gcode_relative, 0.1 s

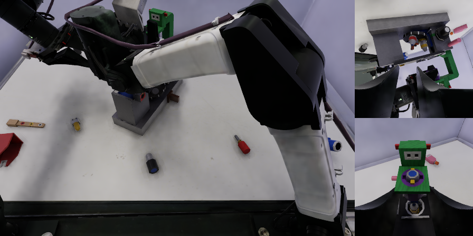R 419 20 199, 89 -46 -1, -46 -89 -2, 52. L 391 181 161, 9 -57 -82, 93 -24 27, 33. Camera -85 -25 483, 64 -4 -76, -3 -100 3

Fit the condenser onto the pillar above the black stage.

T1 G91 G1 X-1.3 Y0.8 Z-0.2 A0.0 B0.0 C0.3 S54.1
T2 G91 G1 X-5.0 Y9.4 Z-8.3 A3.6 B0.5 C1.1 S33.6
